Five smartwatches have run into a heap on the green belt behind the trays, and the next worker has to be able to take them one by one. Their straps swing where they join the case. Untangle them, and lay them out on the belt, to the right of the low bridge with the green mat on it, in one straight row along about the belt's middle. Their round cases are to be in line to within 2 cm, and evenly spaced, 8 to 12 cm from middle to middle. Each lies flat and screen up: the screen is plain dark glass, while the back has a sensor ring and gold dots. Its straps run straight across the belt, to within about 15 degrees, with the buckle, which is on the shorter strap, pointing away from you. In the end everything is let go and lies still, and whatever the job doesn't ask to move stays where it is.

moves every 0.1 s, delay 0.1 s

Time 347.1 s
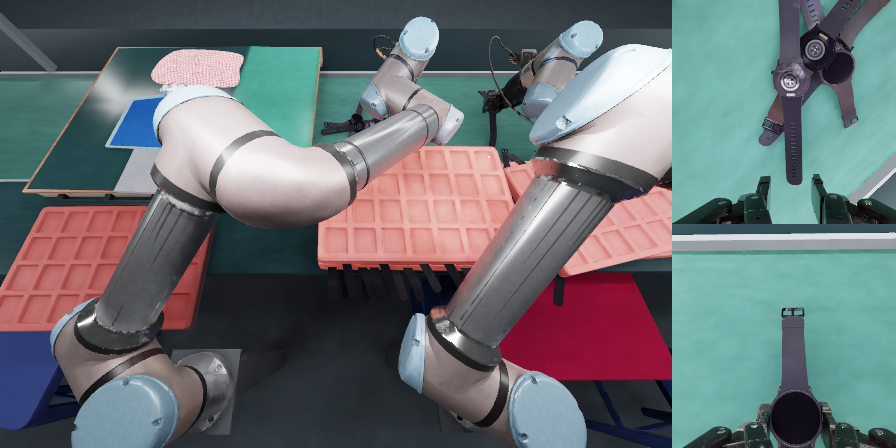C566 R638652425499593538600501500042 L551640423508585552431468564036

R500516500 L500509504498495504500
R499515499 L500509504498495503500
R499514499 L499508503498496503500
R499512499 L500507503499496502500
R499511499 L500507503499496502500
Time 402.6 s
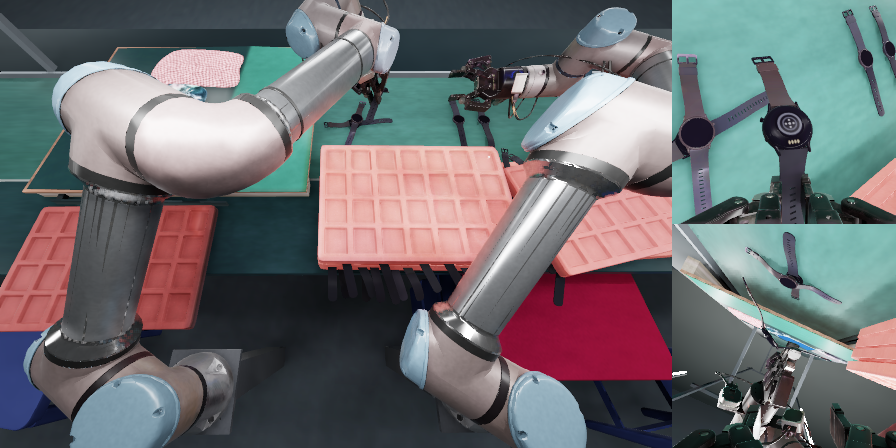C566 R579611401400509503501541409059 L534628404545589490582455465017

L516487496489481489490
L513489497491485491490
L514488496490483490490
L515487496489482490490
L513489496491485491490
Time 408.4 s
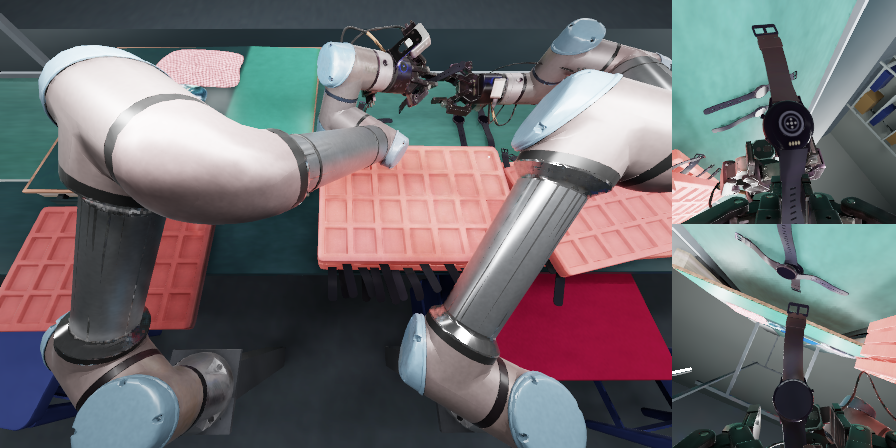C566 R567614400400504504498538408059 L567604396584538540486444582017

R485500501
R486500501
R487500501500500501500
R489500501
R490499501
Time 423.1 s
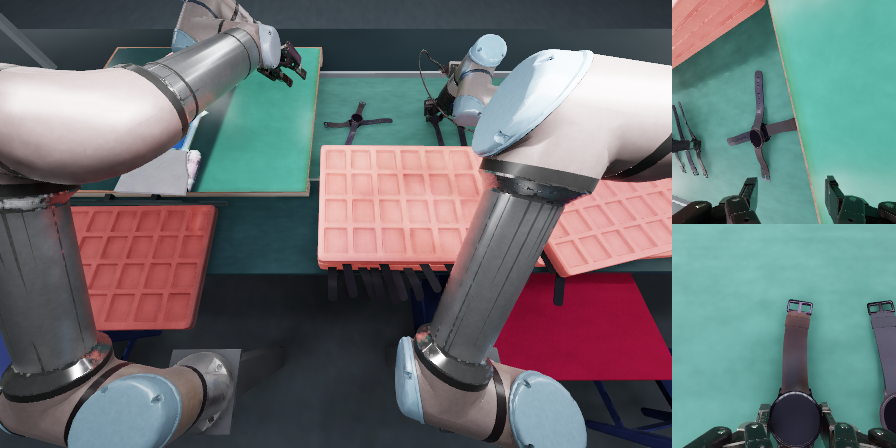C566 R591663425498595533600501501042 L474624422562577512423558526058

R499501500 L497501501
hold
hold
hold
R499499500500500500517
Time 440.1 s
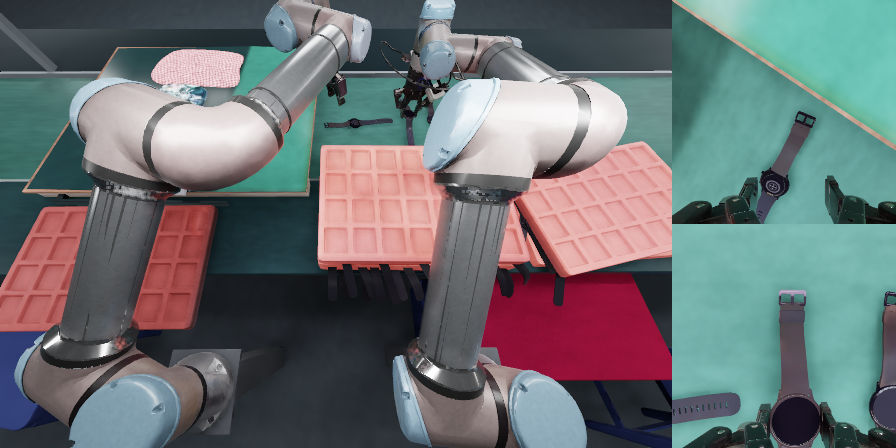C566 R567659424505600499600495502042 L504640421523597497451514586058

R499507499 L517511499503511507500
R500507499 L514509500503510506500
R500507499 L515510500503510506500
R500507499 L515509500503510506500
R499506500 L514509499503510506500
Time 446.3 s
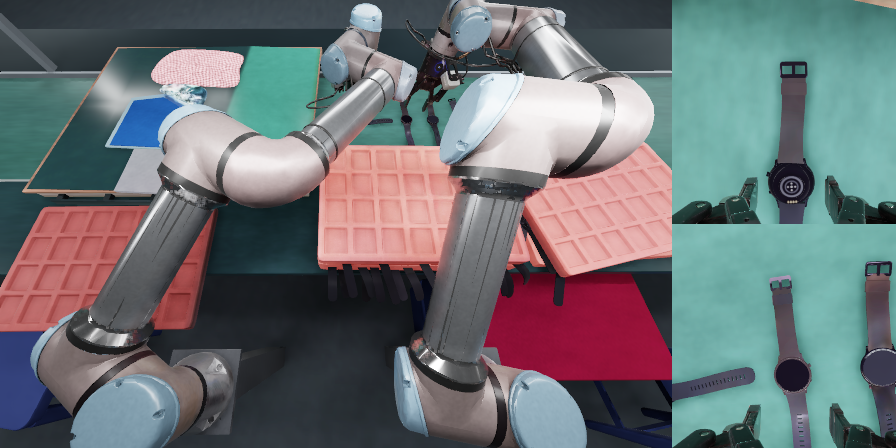C566 R568648420482598488598516486059 L520660420500600503486497599058

R503492494495506508500 L499507501
R503493495495506507500 L499506501
R502493495496505507500 L499506500
R502494496496505506500 L499506500
R502495496497504505500 L499505500
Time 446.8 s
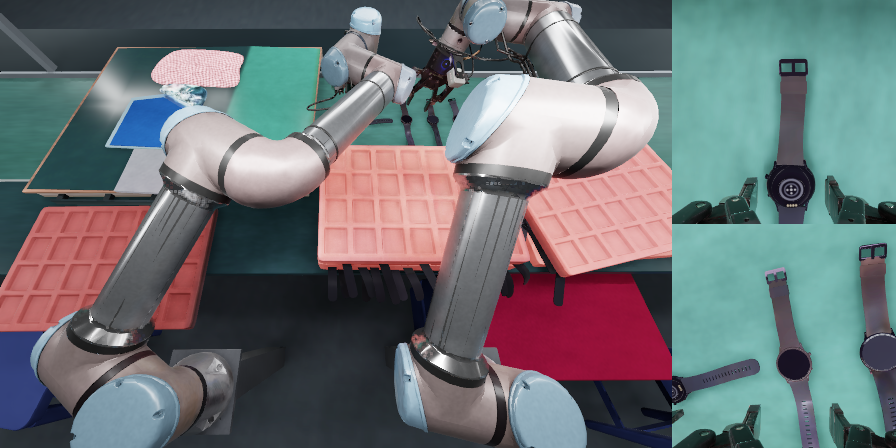C566 R569645419473595484595523479059 L520662420500600503486497599058

R502496497497504505500 L499504500
R502496497497503504500 L499504500
R502496497497503504500 L499504500
R502496497497503504500 L499504500
R501497498498503503500 L499504500
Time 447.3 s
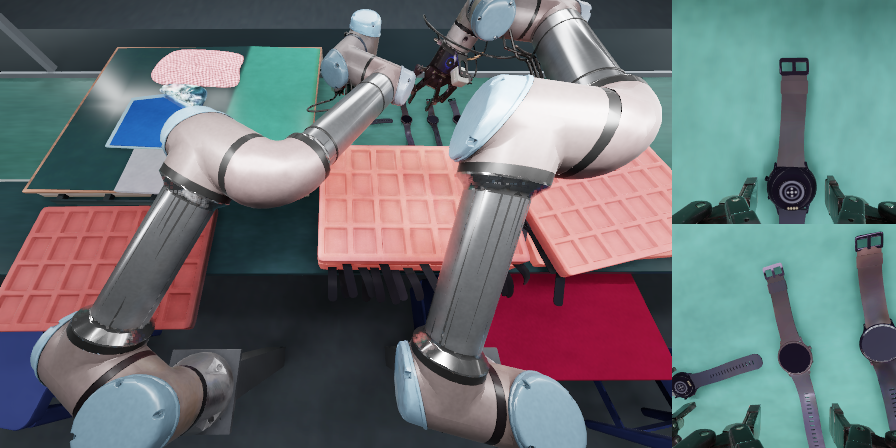C566 R569643418468593482593527475059 L520663420500600503486497599058

R501497498498503503500 L499503501
R501497498498503503500 L499503501
R501497498498502503500 L499503501
R502497498498502503500 L499502501
R502497498498502503500 L499501501
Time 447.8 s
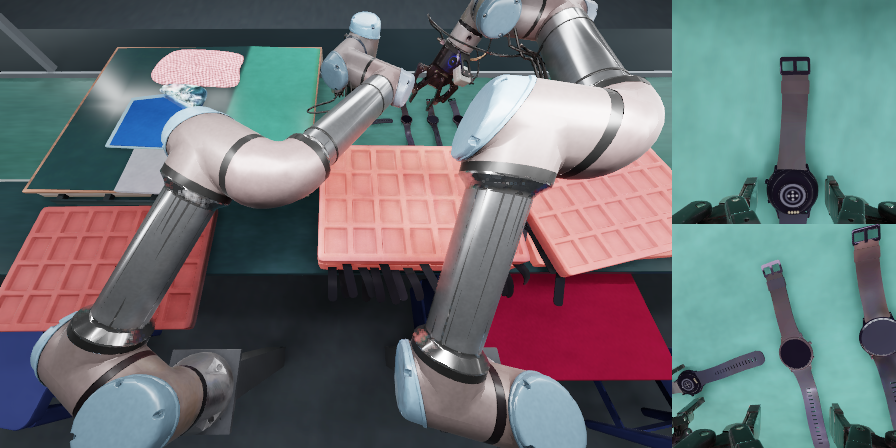C566 R569642417464592481591530471059 L520664420500600503486497599058

R502497497498502503500 L499501501
R502497497497503504500 L499502501
R501498498498502503500 L499502500
R501498498498502502500
hold
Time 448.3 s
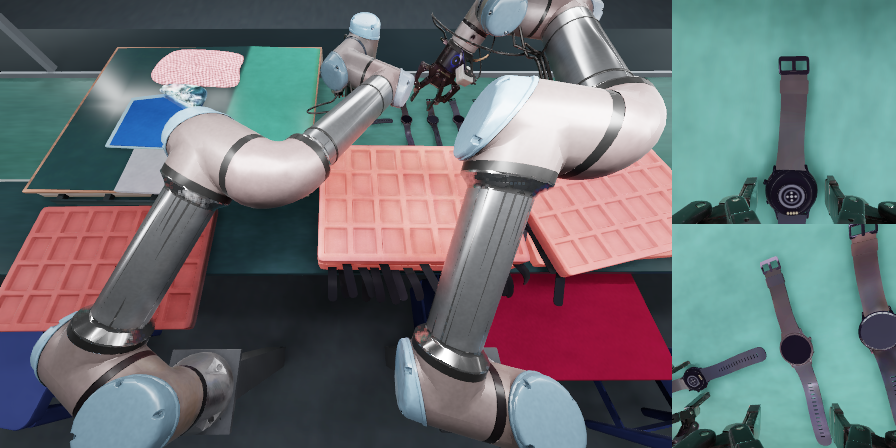C566 R570641416461590480589532469059 L520665421500600503486497599058

hold
hold
hold
hold
hold
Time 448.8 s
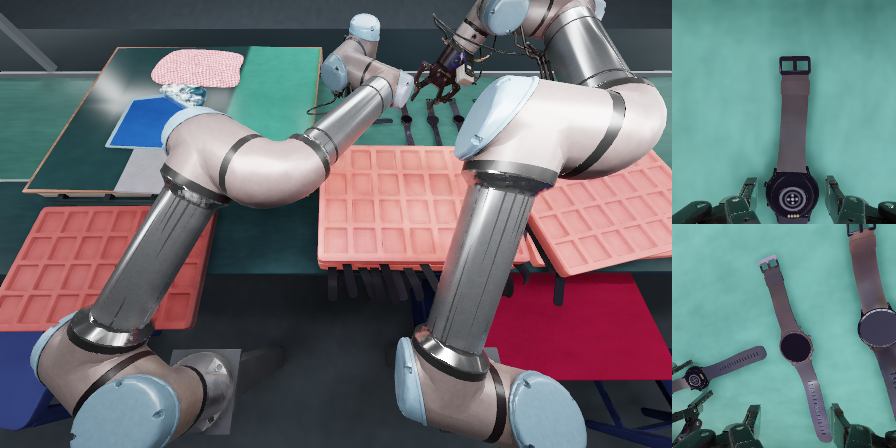C566 R570641416460589480589532468059 L519665420500600503486497599058

hold
L500498501501500500460
L500498501501500500460
L501498501500500500460
L501497500
L501498500500500500460
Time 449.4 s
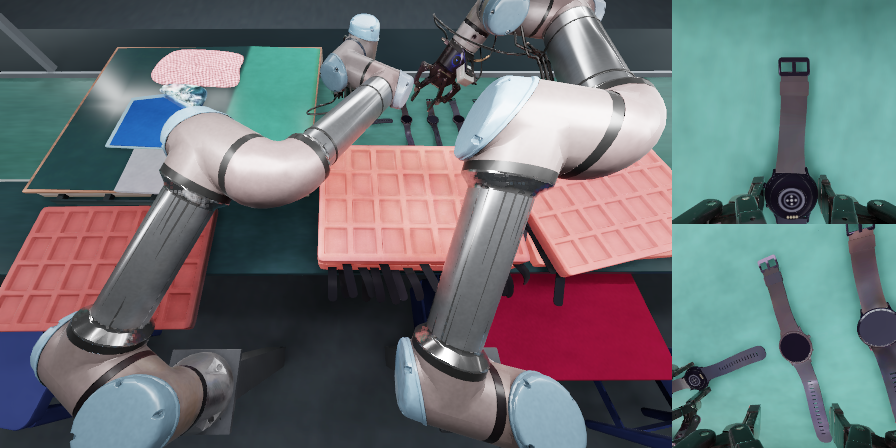C566 R570641416460589480589532467059 L519665421500600503486497599045

L501499500500500500460
L501501499500500500460
L500501499500500500460
hold
R501495497497503505483 L500498499
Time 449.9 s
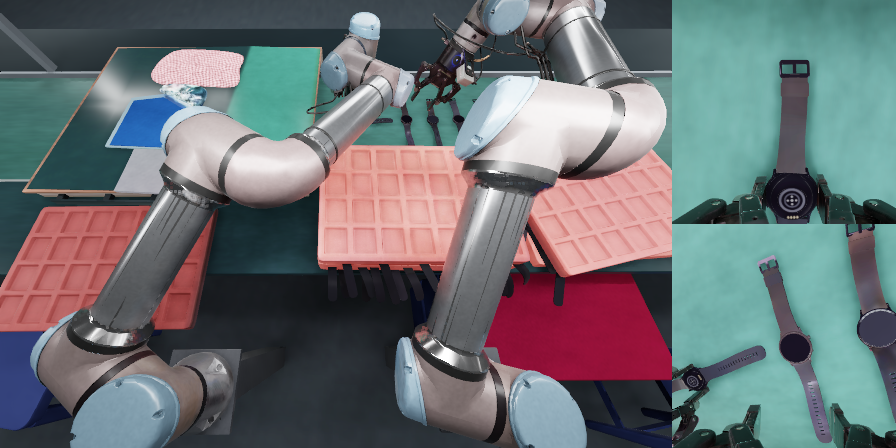C566 R570641416460589480589532468059 L519664421500600503486497599042

R502490494494507510483 L500494500
R502490494494507510483 L500493500
R504487493493509513490 L500491500
R504485491492511514491 L500488501
R504487493493509512500 L500490501
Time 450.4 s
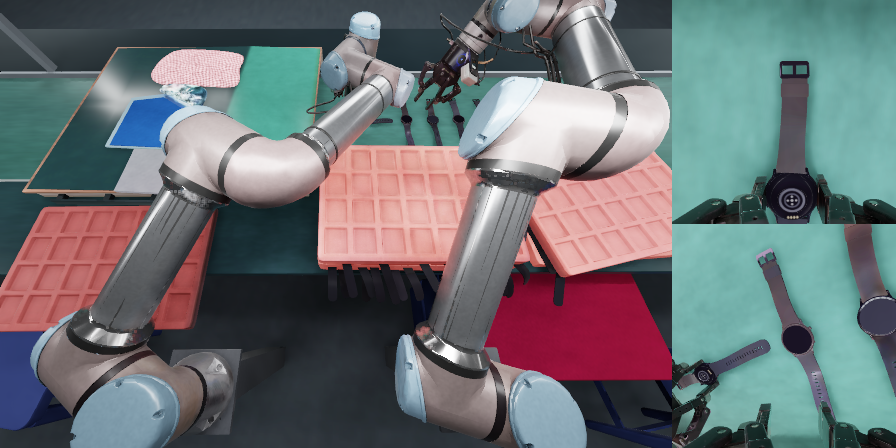C566 R570639415453586478585537462041 L519664420500600503486497599042

R505485492492510513500 L500488501
R505483491491511515500 L500488501
R504486493493509512500 L500489501
R504485492492510514500 L500488501
R504483491491511515500 L500487501
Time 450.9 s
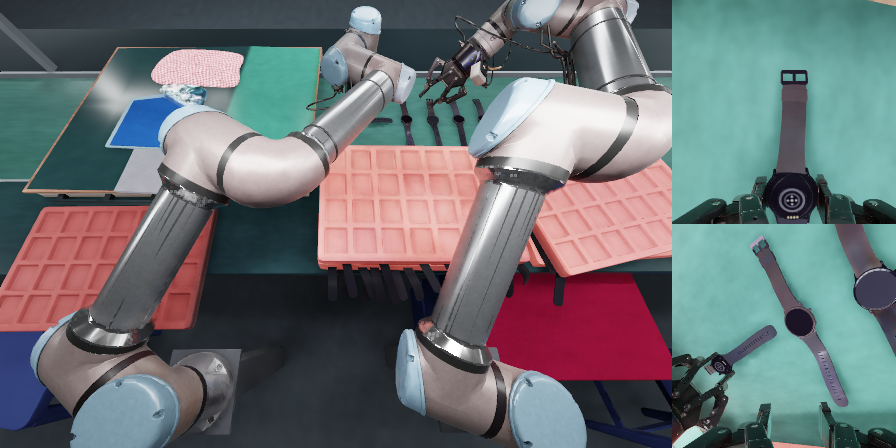C566 R572635412440576477575544451042 L519661420500600503486497599042

R504487493493509512500 L500489500
R505485492492510514500 L500488500
R505483492491511515500 L500488500
R504486493493509512500 L500490501
R505485492492510514500 L500489501
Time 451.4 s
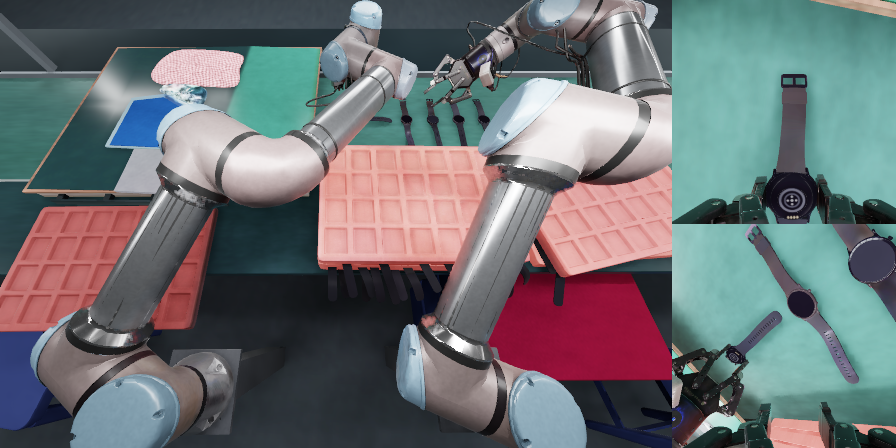C566 R573630410426564478561550439042 L519658420500600503486497599042

R505483491491511515500 L500488501
R504487493492509512500 L500489501
R504484492491510514500 L500488501
R505483491491511515500 L500487501
R504486493493509512500 L500489500
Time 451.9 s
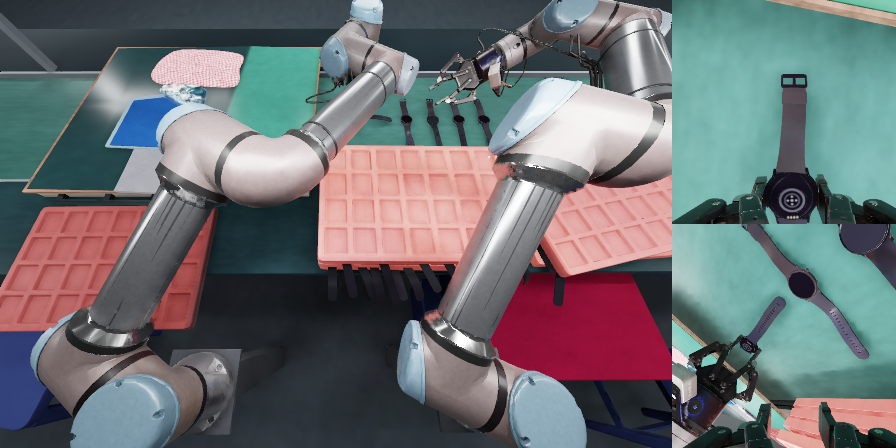C566 R574626407416551481548552429042 L520656421500600503486497599042

R505485492492510513500 L500488500
R505482491491511514500 L500487500
R504484493493509512500 L500489500
R505483492492510514500 L500488501
R505481492491511515500 L500488501
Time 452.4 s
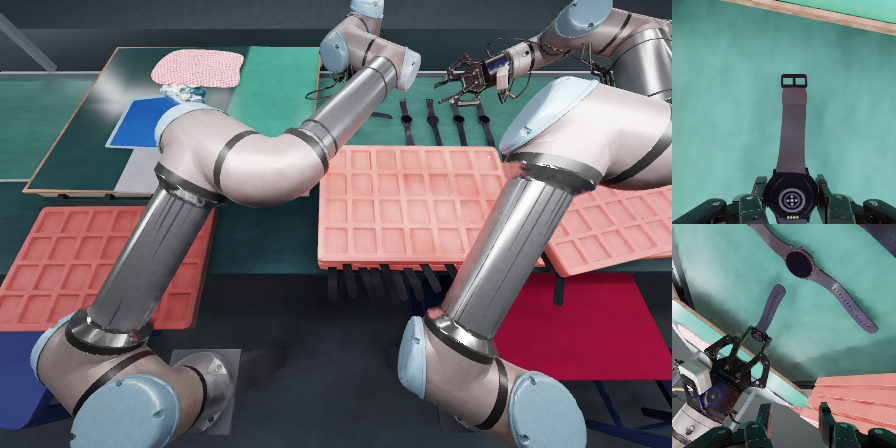C566 R575622405408537486533551420042 L520653420500600503486497599042

R505484493493509512500 L500490501
R505483492492510513500 L500489501
R506481492491511515500 L500488500
R504485493493509512500 L500490500
R505483492492510514500 L500489500
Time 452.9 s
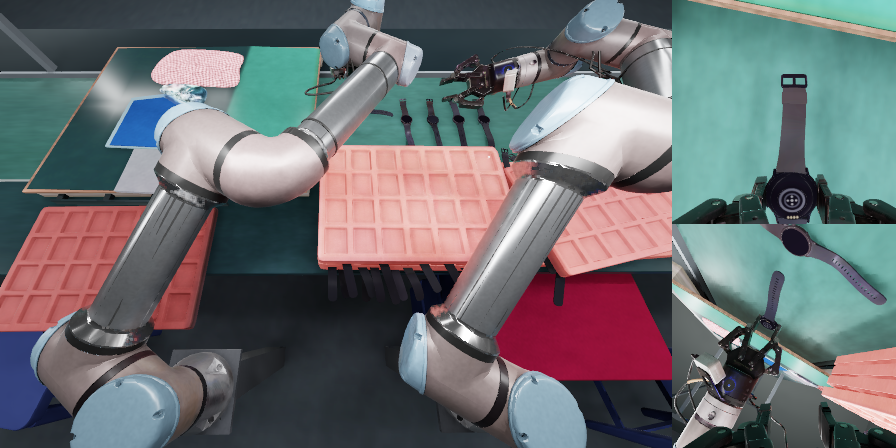C566 R577617403403523493517547413042 L520650421500600503486497599042

R506482492491511515500 L500487501
R505485493493509512500 L500489501
R504488495495507509500 L500491501
R502492497497504505500 L499495500
R501495499498502502500 L499497500
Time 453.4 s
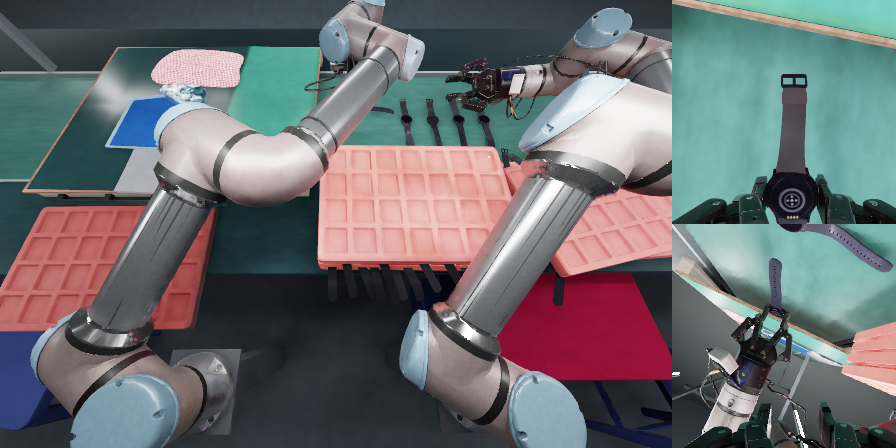C566 R578613401401510501503541409042 L520647421500600503486497599042

R501497500
R501497500
R501498500
hold
hold
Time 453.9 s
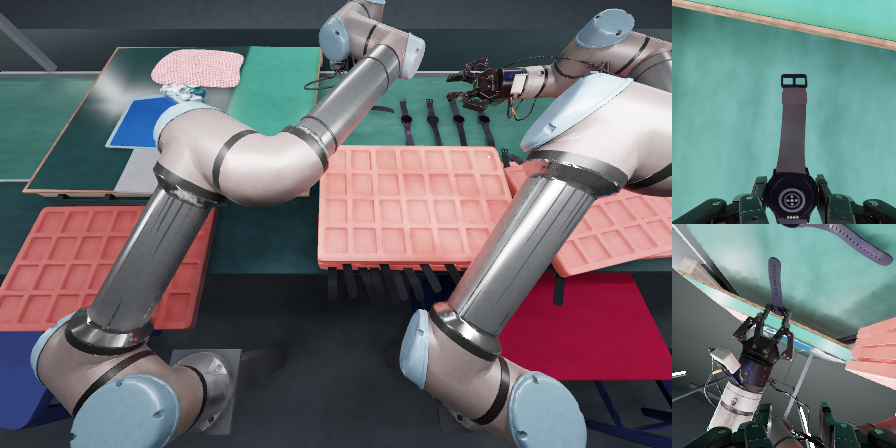C566 R578612400400509502501540408042 L520646421500600503486497599042

hold
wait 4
L505496498501501496490
L509492496502503492490
L509492496502503492490
L512489494503504490490
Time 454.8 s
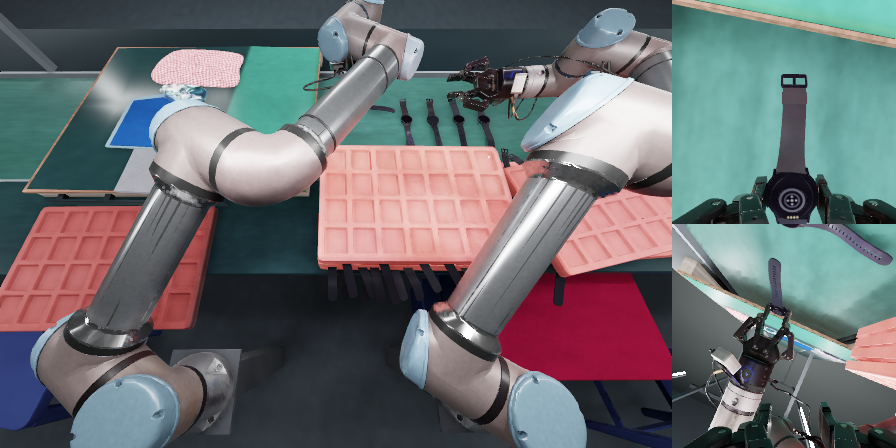C566 R578612400400509502501540408042 L520646420502600504487496599042

L513487493503505488490
L511489494503505490490
L513487494503505488490
L514486493503505487490
L512488494503504489490
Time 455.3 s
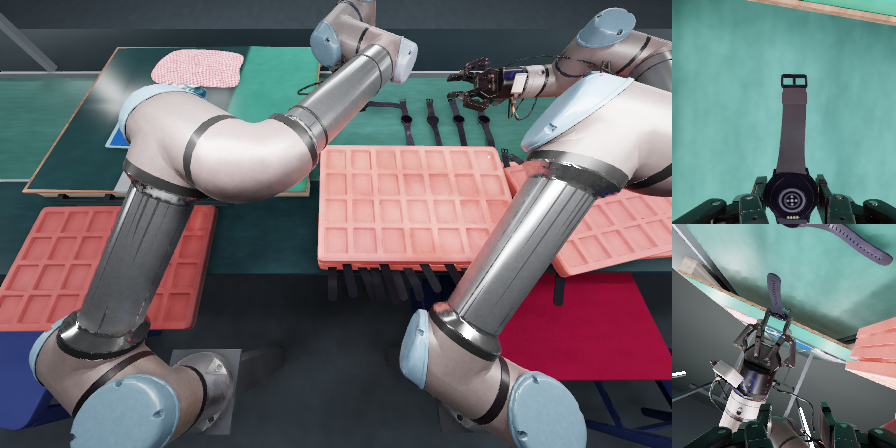C566 R578612400400509502502540408042 L524643419514599507491494599042

L513487493503505488490
L513486493503505488490
L511489494503505490490
L512487494503505489490
L513486493503505487490
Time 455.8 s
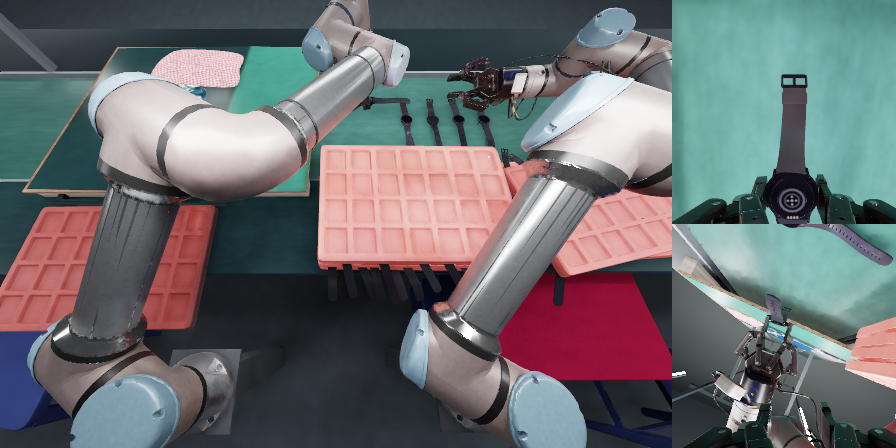C566 R578612400400509502502540408042 L527639417525596509494492600042

L512488494503505489490
L513487493503505488490
L514486493504505487490
L511488494503504489490
L513487494503505488490
